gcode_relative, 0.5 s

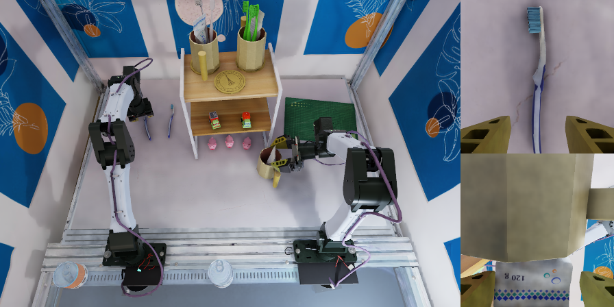R 300 -161 138, 7 95 -30, -100 6 -2, 62. L 535 353 61, 19 7 -98, 34 -94 0, 39. Camera -164 -7 960, 50 0 -87, -2 -100 -1

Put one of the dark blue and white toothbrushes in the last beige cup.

T1 G91 G1 X-3.4 Y-43.2 Z30.3 A-1.3 B0.1 C-1.1 S61.5
T2 G91 G1 X0.0 Y0.0 Z0.0 A0.0 B0.0 C0.0 S38.8
